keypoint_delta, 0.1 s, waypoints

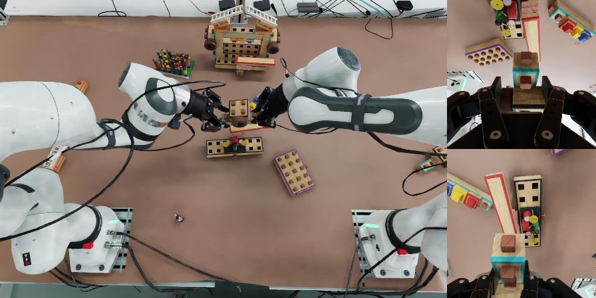R 99 808 391, -49 87 2, -2 1 -100, 32. L 5 811 388, 73 68 -1, 2 0 100, 55. Camera 1044, -1 95 33, 100 1 0

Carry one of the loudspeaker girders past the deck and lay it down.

R501500501498500467499500531 L503503504501500504499501495
